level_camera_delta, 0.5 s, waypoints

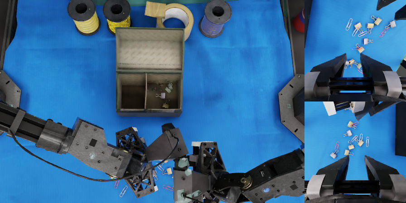R 90 678 -16, -48 87 12, 2 -13 99, 27. L -6 697 8, 22 98 2, 34 -6 -94, 27. Camera 781, 2 97 23, 100 -2 0

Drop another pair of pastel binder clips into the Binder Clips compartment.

R500555445491550501501 L497540475494453524501
